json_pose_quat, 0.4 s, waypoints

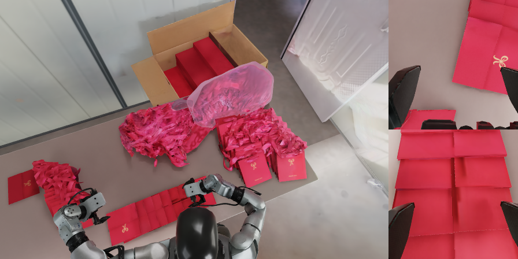R 209 51 44, -25 69 -68, 95 32 -3, 82. L 152 387 140, 24 -38 -90, -85 -53 0, 82. Camera 48 14 1059, 44 0 -90, -1 -100 -1
{"right": {"position": [0.209, 0.051, 0.044], "rotation": [0.335, -0.538, -0.741, -0.225], "gripper": 0.082}, "left": {"position": [0.152, 0.387, 0.140], "rotation": [0.110, 0.852, -0.471, 0.200], "gripper": 0.082}}

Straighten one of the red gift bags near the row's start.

{"right": {"position": [0.252, -0.055, 0.041], "rotation": [0.335, -0.530, -0.743, -0.234]}}
